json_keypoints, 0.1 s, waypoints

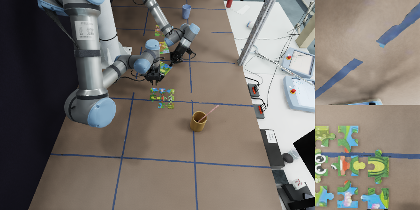R 338 -315 74, 0 0 -100, -100 0 0, 21. L 450 -77 19, -49 -43 -76, 66 -75 0, 0. Camera 408 -1134 1004, -3 57 -82, 100 5 0
{"right": {"points": [338.4, -315.5, 193.9, 358.5, -315.4, 73.8, 317.4, -315.2, 73.9]}, "left": {"points": [508.5, -24.9, 109.6, 456.2, -84.1, 18.7, 443.1, -69.0, 18.7]}}

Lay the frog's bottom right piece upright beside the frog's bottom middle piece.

{"right": {"points": [346.6, -294.5, 183.0, 366.3, -292.2, 62.9, 326.0, -296.3, 63.1]}, "left": {"points": [507.9, -22.4, 106.2, 455.4, -81.3, 15.3, 442.3, -66.2, 15.3]}}
